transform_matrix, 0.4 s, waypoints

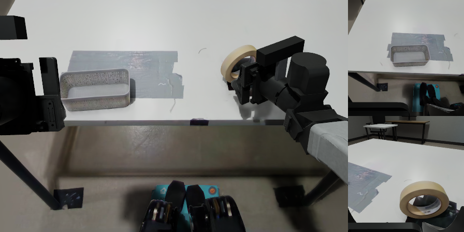R 554 -135 79, 87 42 -27, 43 -90 0, 56. L 347 254 231, 76 2 -65, 2 -100 0, 73. Camera 71 31 611, 58 1 -81, 0 -100 -1
right matrix: 0.244 0.434 0.867 0.554 0.115 -0.901 0.419 -0.135 0.963 -0.003 -0.270 0.079; gripper: 0.056
left matrix: 0.652 0.024 0.758 0.347 0.017 -1.000 0.017 0.254 0.758 0.002 -0.652 0.231; gripper: 0.073

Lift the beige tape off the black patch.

right matrix: 0.257 0.433 0.864 0.560 0.118 -0.902 0.416 -0.129 0.959 -0.005 -0.282 0.066
